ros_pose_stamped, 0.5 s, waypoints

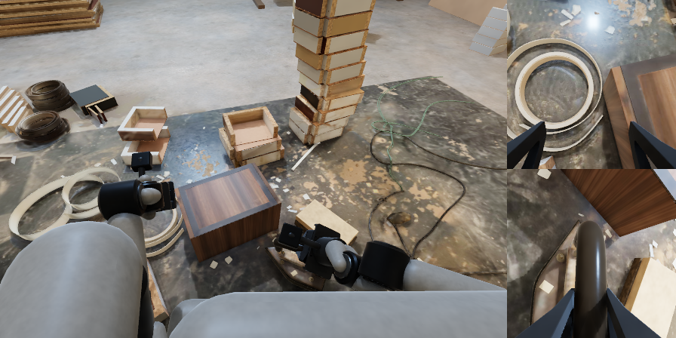R 352 -55 157, 46 37 -80, 87 -35 34, 24. L 471 320 208, 61 12 -78, 20 -98 0, 68. Base. Camera 65 61 740, 69 0 -72, 0 -100 -1
right_pose: {position: {x: 0.3515, y: -0.0549, z: 0.1570}, orientation: {x: -0.759, y: -0.571, z: -0.313, w: 0.009}}
right_gripper: {position: 0.0242}
left_pose: {position: {x: 0.4710, y: 0.3199, z: 0.2079}, orientation: {x: -0.939, y: -0.093, z: -0.330, w: 0.033}}
left_gripper: {position: 0.0681}
base: {forward: 0.0000, left: 0.0000, turn_left: 0.000}

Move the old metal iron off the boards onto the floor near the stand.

right_pose: {position: {x: 0.3377, y: -0.0045, z: 0.1551}, orientation: {x: -0.741, y: -0.600, z: -0.267, w: 0.143}}
right_gripper: {position: 0.0002}
left_pose: {position: {x: 0.4711, y: 0.3198, z: 0.2080}, orientation: {x: -0.939, y: -0.093, z: -0.330, w: 0.033}}
left_gripper: {position: 0.0697}
base: {forward: 0.0001, left: 0.0000, turn_left: 0.001}
